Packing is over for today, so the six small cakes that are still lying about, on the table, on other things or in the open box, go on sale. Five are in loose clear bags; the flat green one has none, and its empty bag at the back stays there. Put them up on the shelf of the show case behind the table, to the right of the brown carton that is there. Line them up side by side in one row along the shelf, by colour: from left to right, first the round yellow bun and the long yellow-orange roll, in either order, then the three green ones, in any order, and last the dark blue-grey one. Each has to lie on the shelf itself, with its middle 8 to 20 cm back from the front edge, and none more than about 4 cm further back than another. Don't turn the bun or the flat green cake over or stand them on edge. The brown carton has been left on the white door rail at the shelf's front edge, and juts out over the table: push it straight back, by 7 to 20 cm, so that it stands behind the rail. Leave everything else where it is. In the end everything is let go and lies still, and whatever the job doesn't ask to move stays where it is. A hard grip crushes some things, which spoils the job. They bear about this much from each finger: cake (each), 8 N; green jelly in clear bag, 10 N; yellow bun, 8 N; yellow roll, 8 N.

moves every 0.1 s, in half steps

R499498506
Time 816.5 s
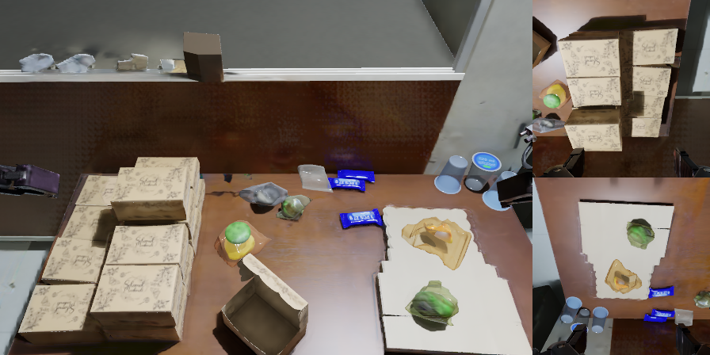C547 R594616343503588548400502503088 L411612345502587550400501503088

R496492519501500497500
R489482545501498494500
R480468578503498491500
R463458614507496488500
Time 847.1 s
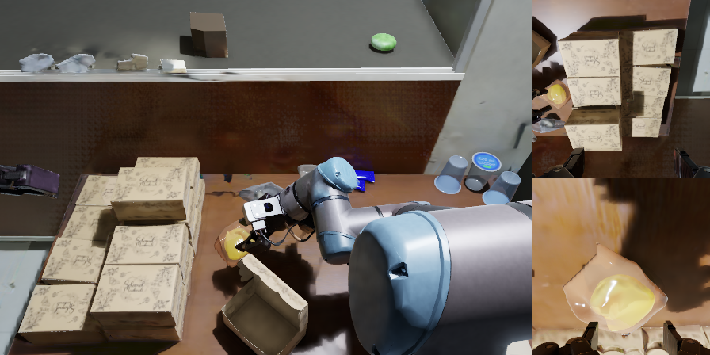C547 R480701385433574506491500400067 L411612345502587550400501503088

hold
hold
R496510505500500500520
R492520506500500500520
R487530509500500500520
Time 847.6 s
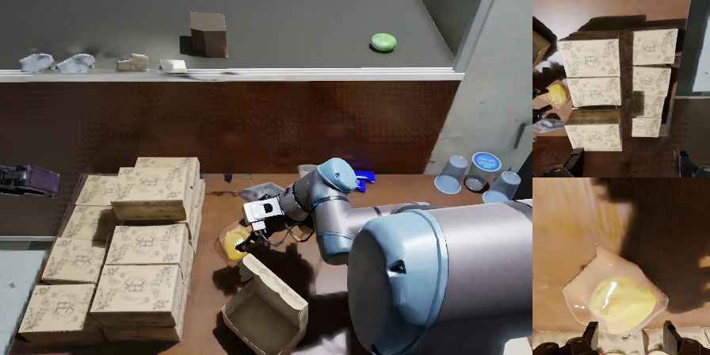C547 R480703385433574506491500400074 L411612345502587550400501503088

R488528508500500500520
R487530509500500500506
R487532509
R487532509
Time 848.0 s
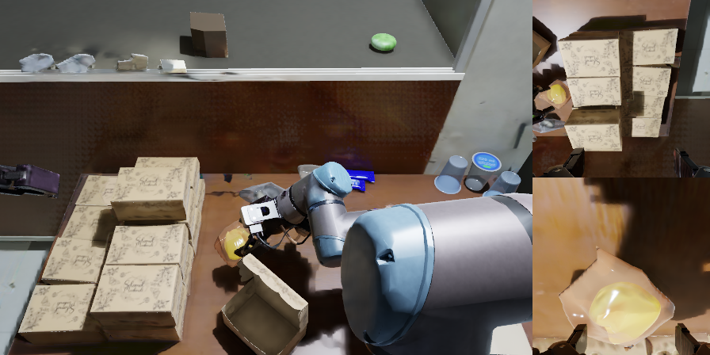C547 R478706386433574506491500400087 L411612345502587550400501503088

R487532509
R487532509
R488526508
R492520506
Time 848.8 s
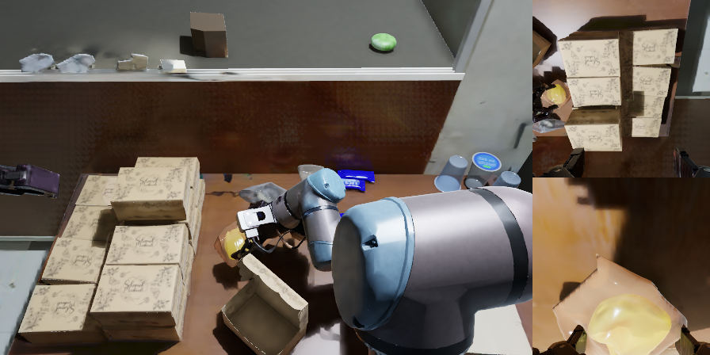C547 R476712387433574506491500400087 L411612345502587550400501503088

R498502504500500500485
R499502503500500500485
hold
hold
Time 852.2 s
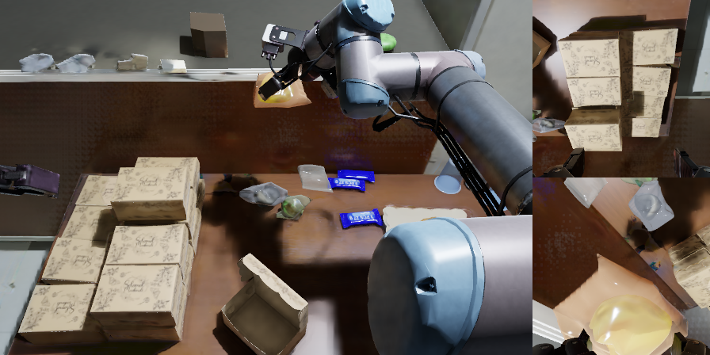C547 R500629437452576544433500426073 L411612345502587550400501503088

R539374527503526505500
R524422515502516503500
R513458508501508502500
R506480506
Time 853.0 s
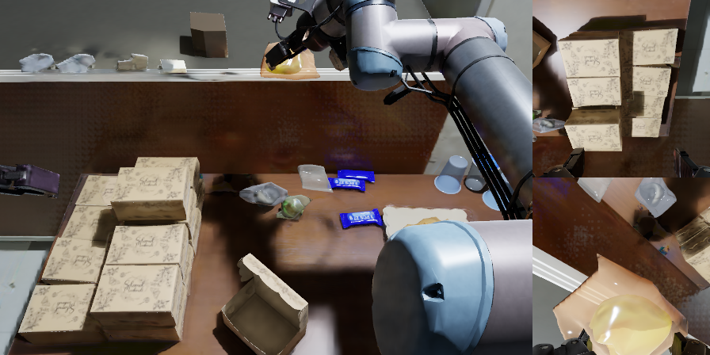C547 R504616440455574549426500433073 L411612345502587550400501503088

R498504501
R498504501
R498504501
R498504501
R498504501
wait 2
R500502507499504498500
R505502533498512497500
R509506568495526496500
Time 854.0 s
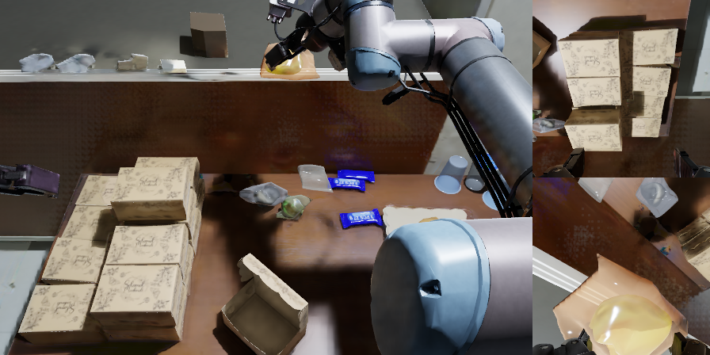C547 R505616441456575550425500434073 L411612345502587550400501503088

R516508610494542494500
R520514645492556496500
R521518669494570494500
R523524679498578497500
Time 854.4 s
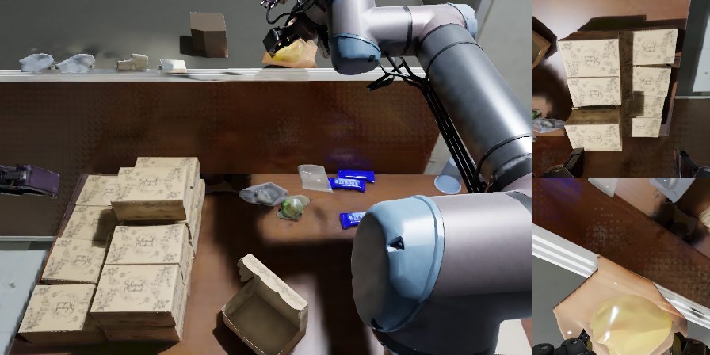C547 R507618457469577555413500451073 L411612345502587550400501503088

R521528676502582499500
R520530660506582501500
R517528638508576502500
R514526608509566503500
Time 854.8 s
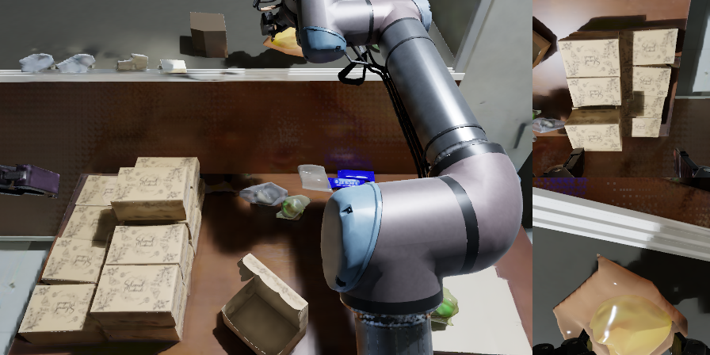C547 R509622477489577563402501482073 L411612345502587550400501503088

R509520575508550502500
R507512546507532503500
R503506527504520502500
R502502513501510502500
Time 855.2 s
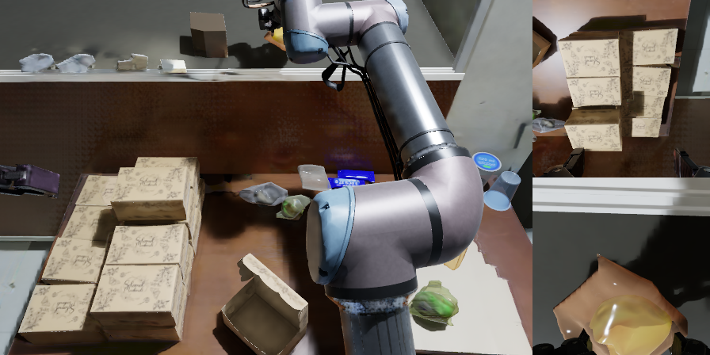C547 R510624485499575567400500499073 L411612345502587550400501503088

R502500506
hold
hold
hold
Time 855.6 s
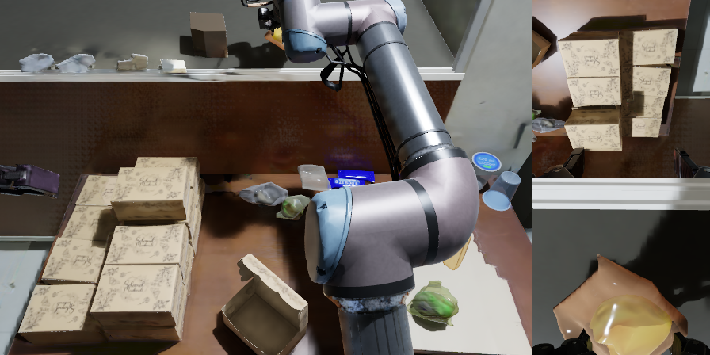C547 R510624485500575567400500500073 L411612345502587550400501503088

R500510500
R500518500
R499526498
R499524498
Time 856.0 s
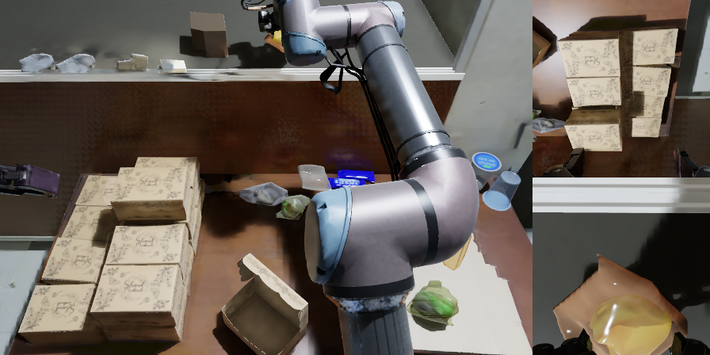C547 R510626485500575566400500501073 L411612345502587550400501503088

R501516497
R501514497
R501510497
R501504497
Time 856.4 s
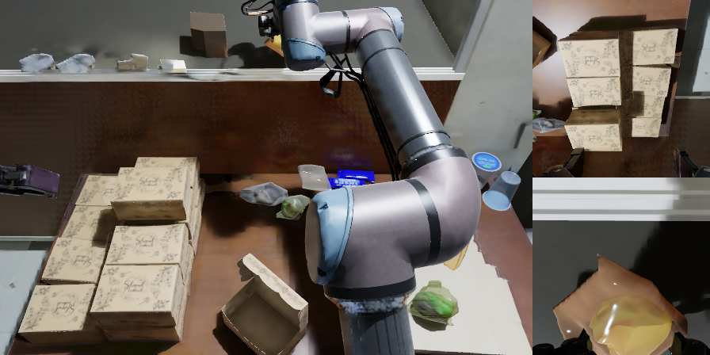C547 R510628485500575566400500501073 L411612345502587550400501503088

R502502499502500499511
R502502499502500499511
R500502500502500499511
R500502500500500500511
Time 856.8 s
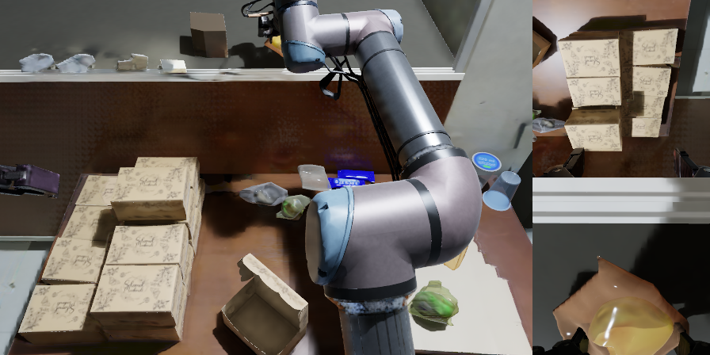C547 R510629485501575567400500501083 L411612345502587550400501503088

R499490488
R498480479
R500474471
R498468465
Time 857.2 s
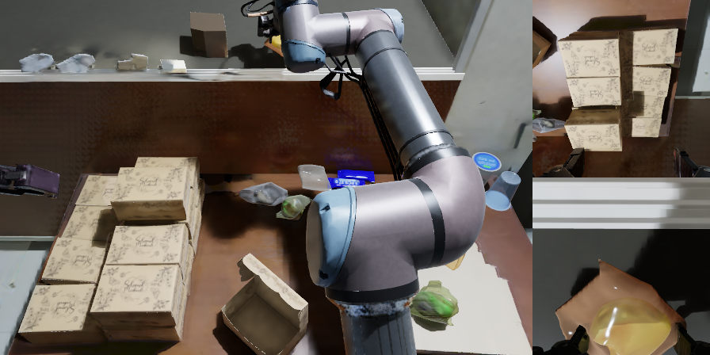C547 R510628483501575566400500501083 L411612345502587550400501503088

R498468465
R499474474
R499482481
R501488490
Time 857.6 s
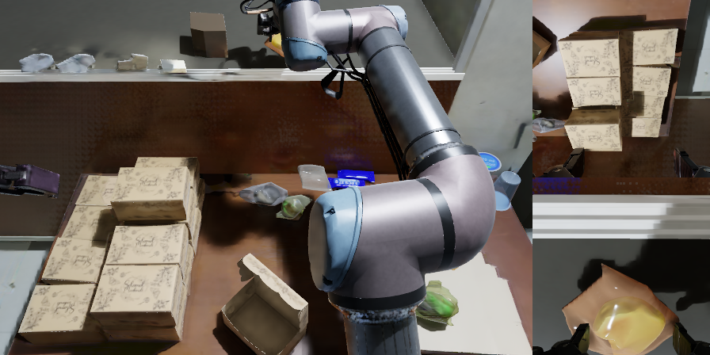C547 R510625480500575566400500501083 L411612345502587550400501503088

R500492493
R501494497
R501494497
R499496498
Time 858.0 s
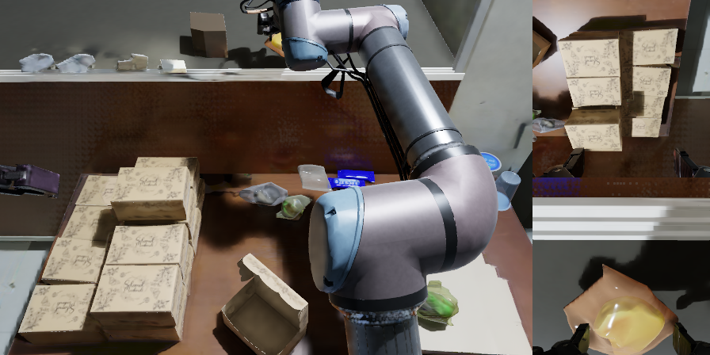C547 R510625480500575566400500501083 L411612345502587550400501503088

hold
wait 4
R508494494500496500500
R530474480500488500500
R561448454498476501500
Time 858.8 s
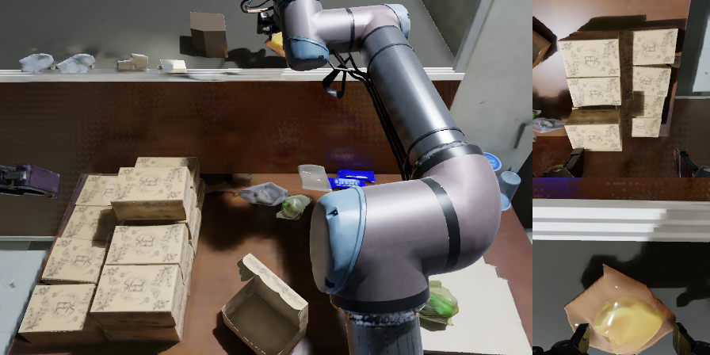C547 R511623478499575567400500498083 L411612345502587550400501503088

R595420420499466503500
R618398381502454503500
R626388346506446506500
R624388321511442505500
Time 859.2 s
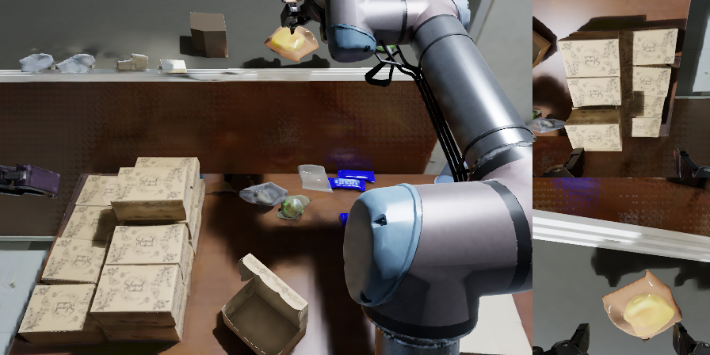C547 R523612466486574565402498481083 L411612345502587550400501503088

R607398311515444504500
R586416322516452506500
R560440356515462504500
R538462402511476502500
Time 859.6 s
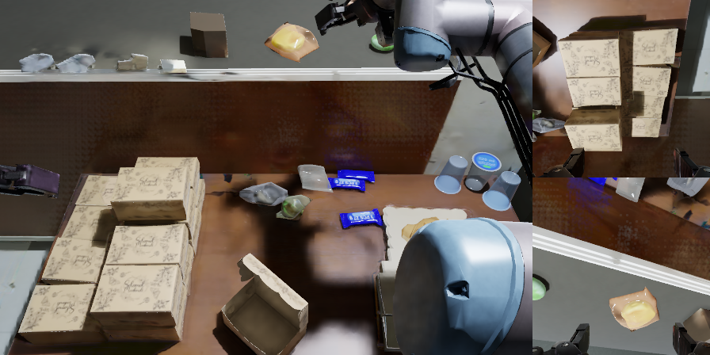C547 R534601445471570565408498461083 L411612345502587550400501503088

R522480442506486501500
R512490471503494501500
R508496487
R506500494
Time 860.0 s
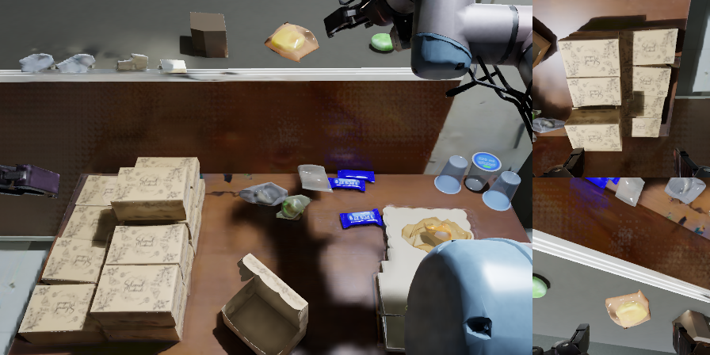C547 R536599440468568565410499457083 L411612345502587550400501503088

R503500498
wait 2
R510512501
R536542500498496497500
R574588499497492495500
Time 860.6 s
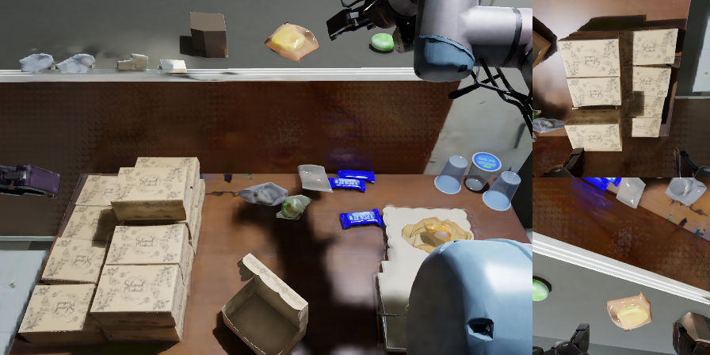C547 R538601440468569565410499456083 L411612345502587550400501503088

R619642491493488493500
R662694476490484492500
R638664476493486493500
R659694454491482494500
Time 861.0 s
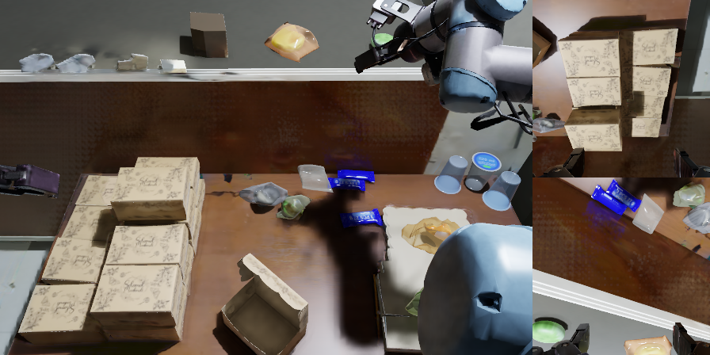C547 R554620438466572561413500451083 L411612345502587550400501503088

R675720427493480497500
R641680434496484498500
R654704407497482499500
R655716380499482503500
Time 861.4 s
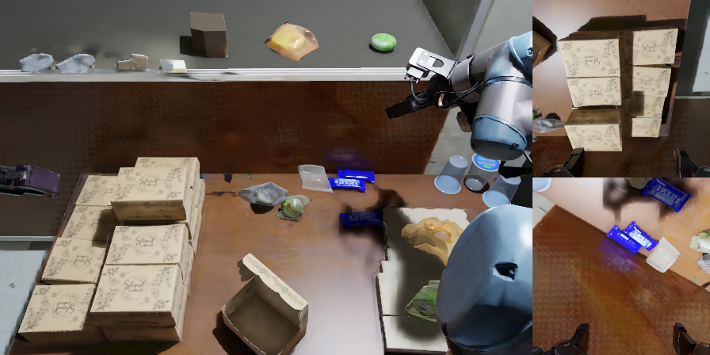C547 R573644429463574556416499445083 L411612345502587550400501503088

R621672397501486504500
R622684373504486507500
R610682355508486509500
R583642380507490507500
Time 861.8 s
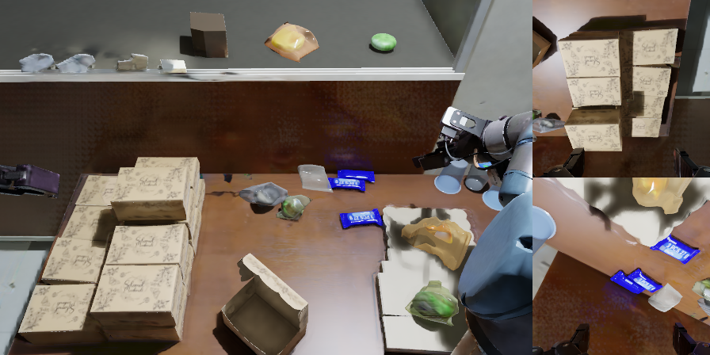C547 R589667414457572554420498440083 L411612345502587550400501503088

R573640367512490507500
R559628365514492507500
R547620365516494509500
R534602379516496509500
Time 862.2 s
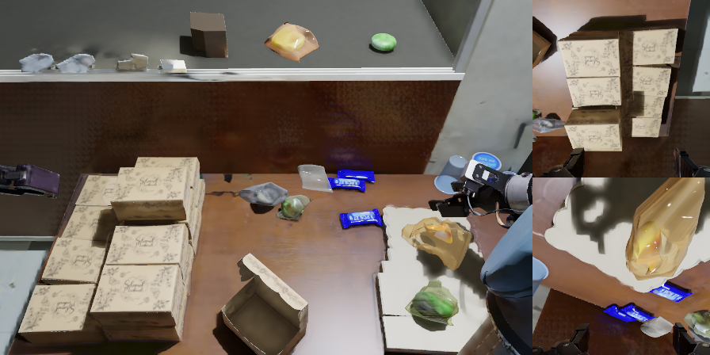C547 R596681400453569556422498437083 L411612345502587550400501503088

R520576405513496506500
R511548437509498503500
R506526465506498501500
R502512482
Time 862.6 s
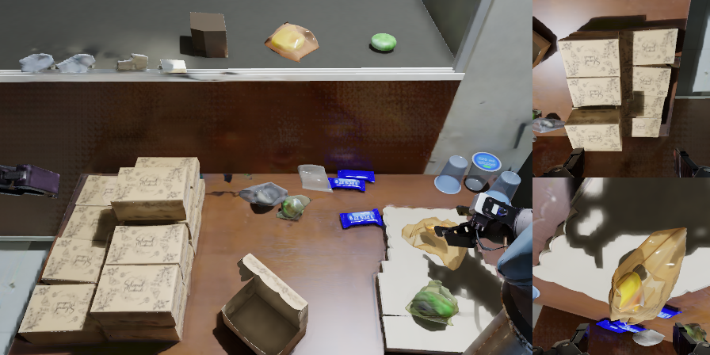C547 R599690389451565558423500436083 L411612345502587550400501503088

R502506492
hold
hold
hold
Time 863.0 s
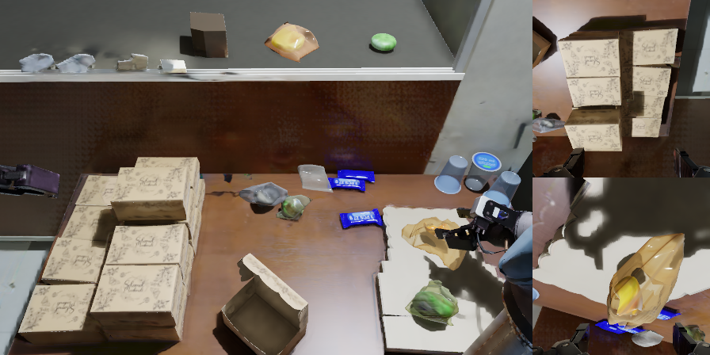C547 R599691388451564559423500436083 L411612345502587550400501503088

hold
hold
R496510505500500500473
R492520510500500500473
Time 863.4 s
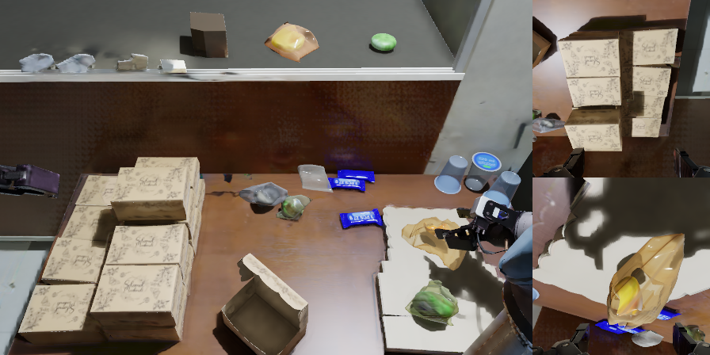C547 R599691388451564559423500436083 L411612345502587550400501503088

R487532513500500500473
R486534514
R486538514500500500487
R486538514
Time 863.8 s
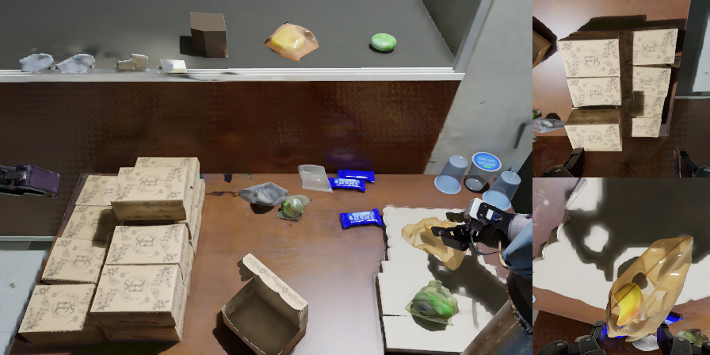C547 R598695390451564559423500436056 L411612345502587550400501503088

R486540514
R487538513
R489536512
R489534512
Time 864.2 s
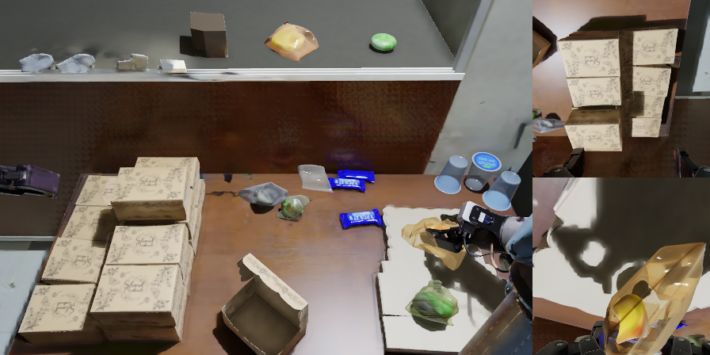C547 R596699392451564559423500436056 L411612345502587550400501503088

R489528509
R491524508
R493518504
R495512503
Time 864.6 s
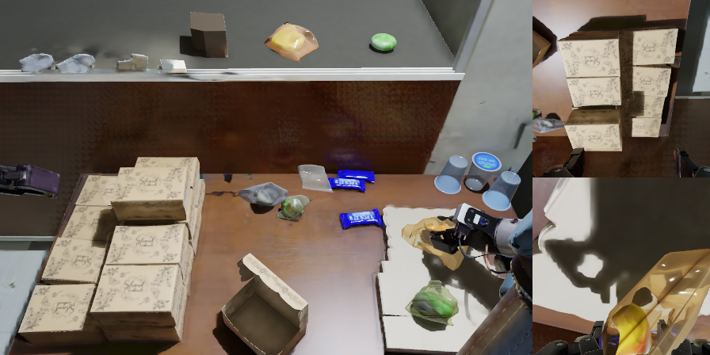C547 R595702393451564559423500436056 L411612345502587550400501503088

R497508502500500500485
R498506501500500500485
R498504501500500500485
R498504501
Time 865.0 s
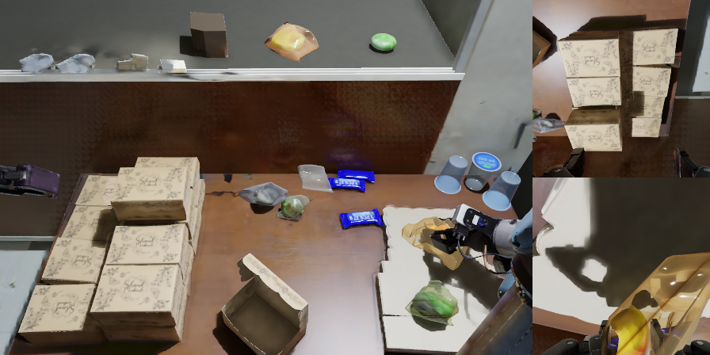C547 R595703393451564559423500436043 L411612345502587550400501503088

hold
hold
R502490496
R506478491
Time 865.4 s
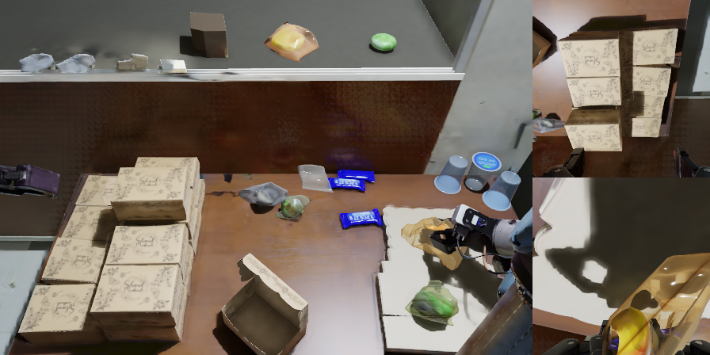C547 R595703393451564559423500436042 L411612345502587550400501503088

R508468487
R514458486
R514458486
R511468491
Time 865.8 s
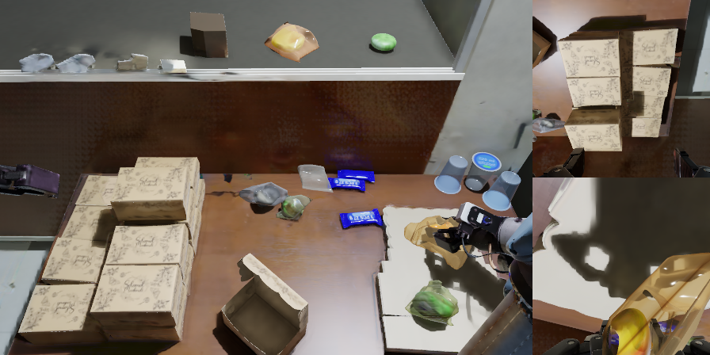C547 R596699391451564559423500436042 L411612345502587550400501503088

R508478494
R505486497
R504490499
R504492499
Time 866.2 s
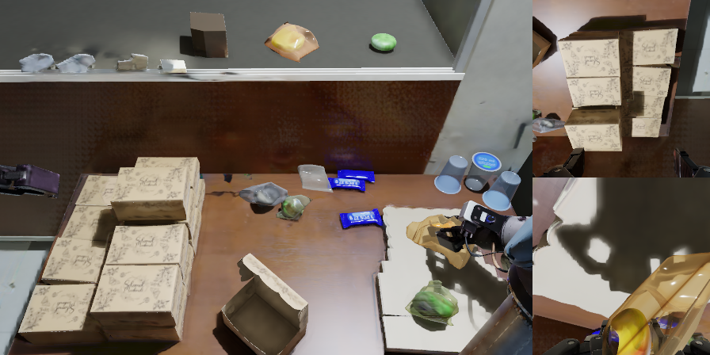C547 R596697391451564559423500436041 L411612345502587550400501503088

R504494499
R503496501
hold
hold
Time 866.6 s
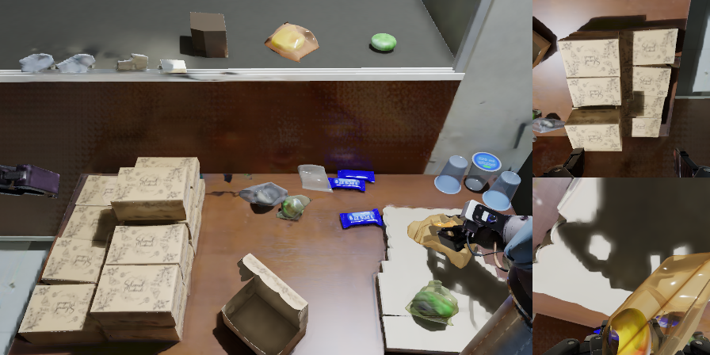C547 R597696391451564559423500436041 L411612345502587550400501503088

hold
R497498507
R492482527496500498500
R480458557493500497500
R462426590489500495500
R438388623487502492500
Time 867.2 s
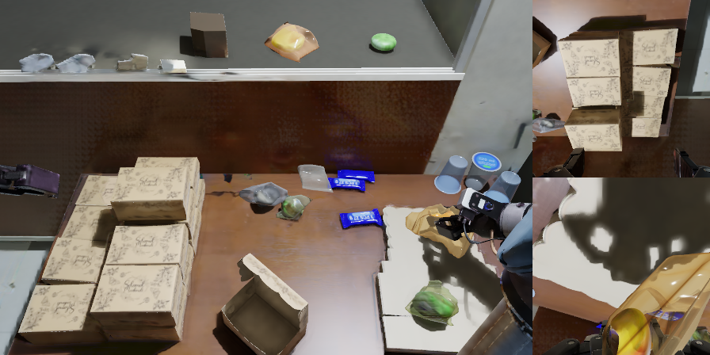C547 R595692397452566558423500436041 L411612345502587550400501503088

R406346651486504490500
R417368625490504492500
R386334636492506491500
R352298639494508492500
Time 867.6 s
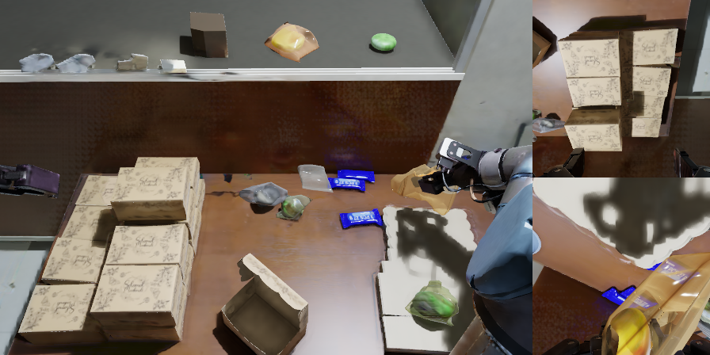C547 R585675413455570555422500437041 L411612345502587550400501503088

R373332609497506495500
R335292610499510496500
R372344575501508497500
R335302577504510499500
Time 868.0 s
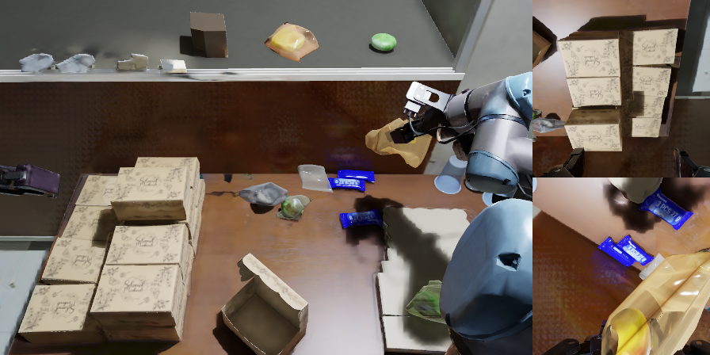C547 R568652427459572556420501440041 L411612345502587550400501503088

R371348552504508499500
R333306549507510503500
R370350532504508502500
R336314525506510506500
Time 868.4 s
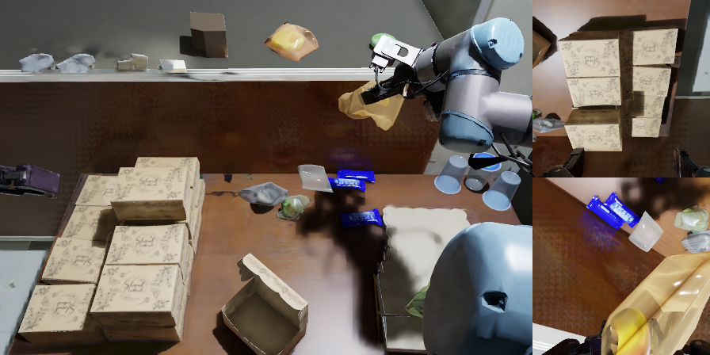C547 R551631433461570559418502443041 L411612345502587550400501503088

R318292511508510509500
R352330505507508507500
R349324493508510509500
R365342485508508509500
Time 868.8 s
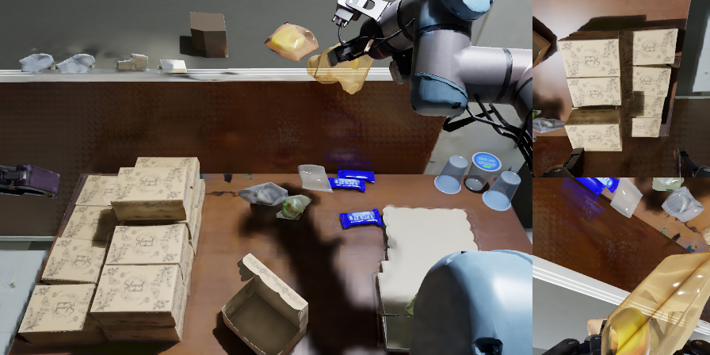C547 R532609434461567563416501446041 L411612345502587550400501503088

R387370482507508507500
R420408484506504506500
R450444490
R474470493
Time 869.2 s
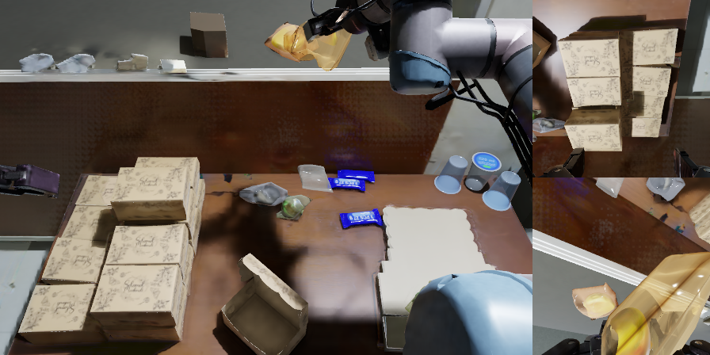C547 R521597433460564565415500448041 L411612345502587550400501503088

R486486497
R493494497
R496498498
hold
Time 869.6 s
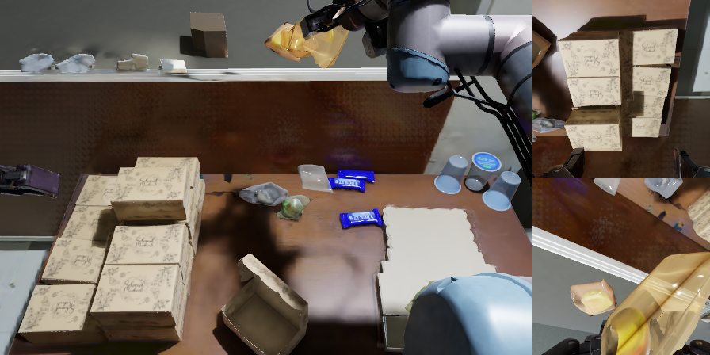C547 R520595432460564566415500448041 L411612345502587550400501503088

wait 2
R498502508
R494502531497504499500
R484504563497508499500
R472512603497512499500
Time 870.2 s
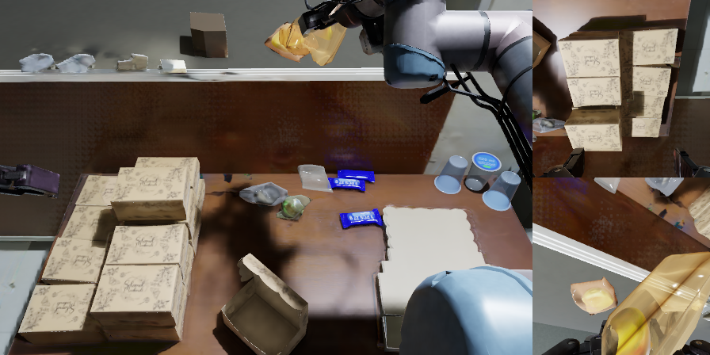C547 R519595435461564566414500449041 L411612345502587550400501503088

R458518639496516498500
R442530669496518498500
R427546686497522499500
R411562694499524498500
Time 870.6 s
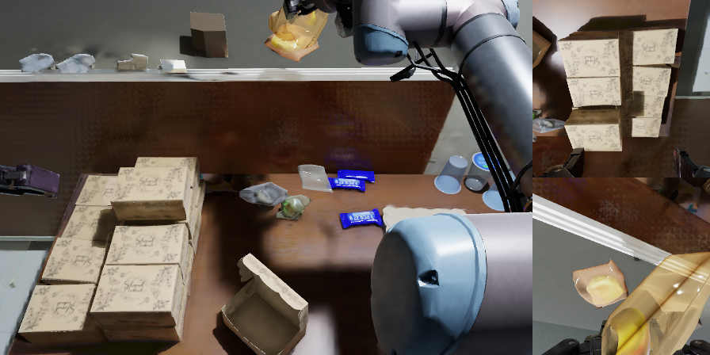C547 R512598454467566568410500456041 L411612345502587550400501503088

R399578690500526500500
R391592679500526500500
R387602659501524502500
R391606635501524502500
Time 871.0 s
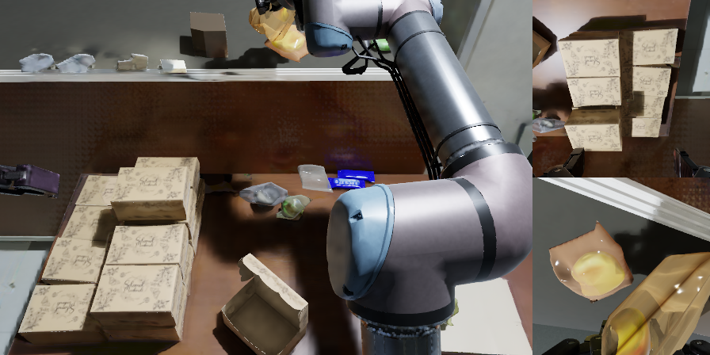C547 R502605474473566571406500465041 L411612345502587550400501503088

R399604608503520501500
R415592581503518501500
R436574555503512501500
R458552535501508502500
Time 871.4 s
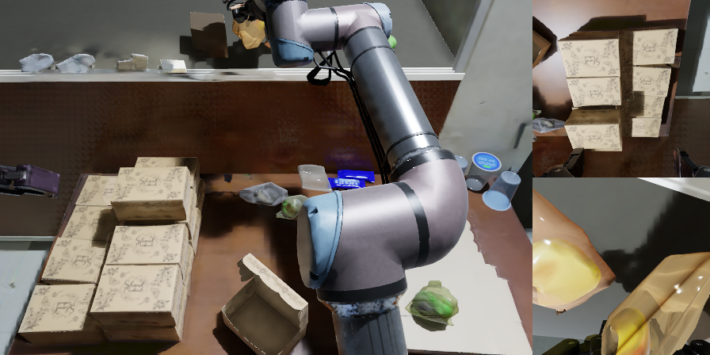C547 R489617487479564574404500473041 L411612345502587550400501503088

R477532520
R488520511
R494512506
R498510504
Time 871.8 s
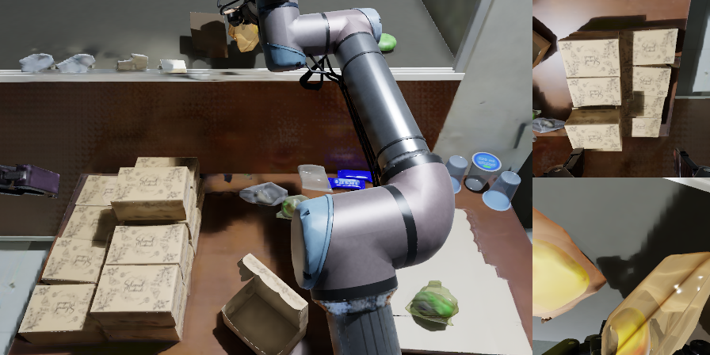C547 R487620489480564574403500474041 L411612345502587550400501503088

R499508503
R501506502
R501504502
hold
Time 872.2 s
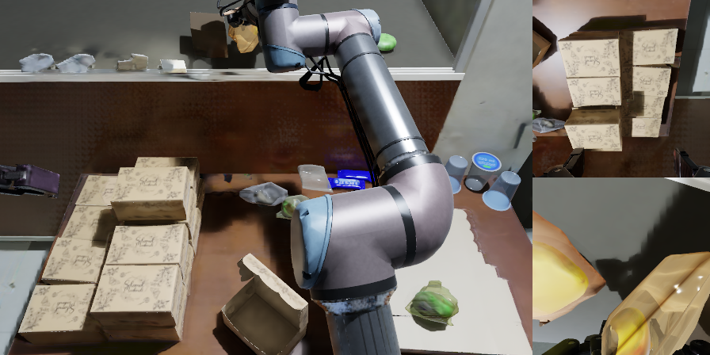C547 R487621489480564574403500474041 L411612345502587550400501503088

hold
R500510500
R500518500
R500526500
R502520499
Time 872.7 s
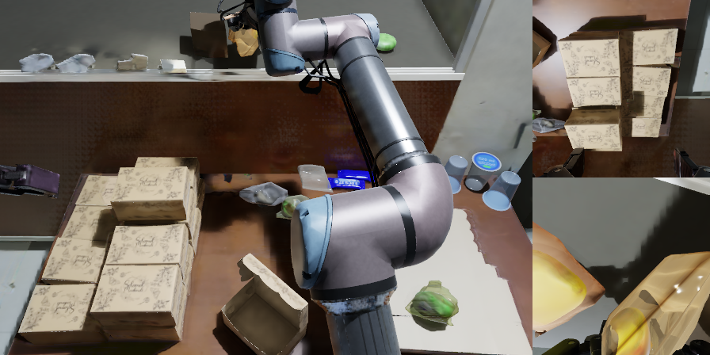C547 R487624489480565574403499474041 L411612345502587550400501503088

R501514497
R501512497
R502508499
hold
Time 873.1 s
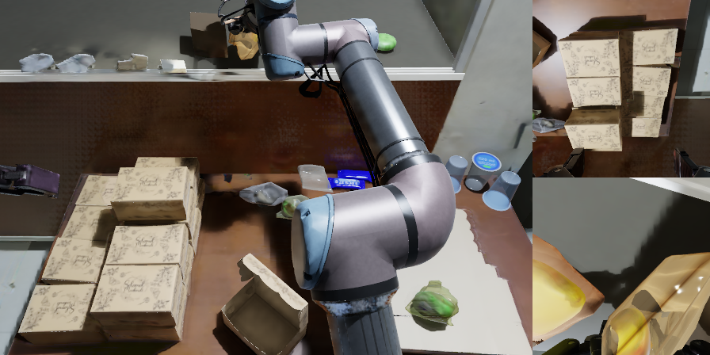C547 R487625489480564574403500474041 L411612345502587550400501503088

R502502499500500500510
R502502499500500500510
R502500499500500500510
R502500499500500500510
